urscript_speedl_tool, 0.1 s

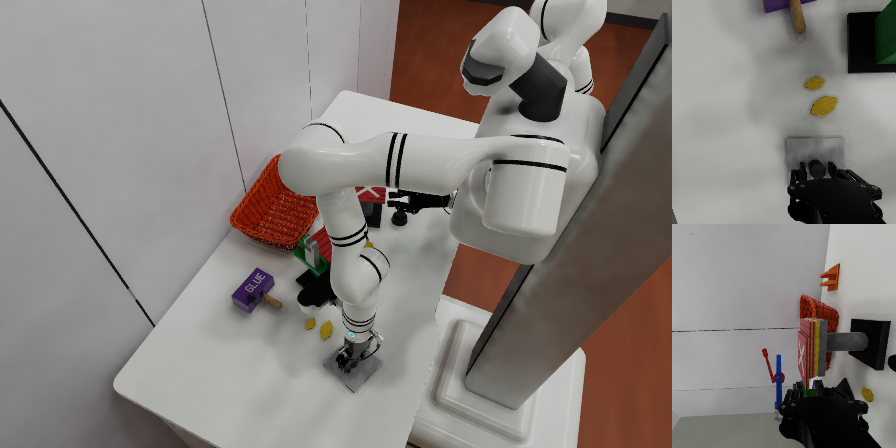R 138 779 733, -100 0 -3, 0 100 0, 26. L 36 891 373, -1 100 -1, 69 1 72, 39. Camera 912, 0 77 64, 100 0 0

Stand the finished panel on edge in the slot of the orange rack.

speedl(in_tool([0.000, 0.000, 0.000, 0.00, 0.00, 0.00]), a=5) # right
rq_move(151) # right
speedl(in_tool([-0.013, 0.006, -0.055, 0.00, 0.00, 0.00]), a=5) # left
rq_move(91) # left
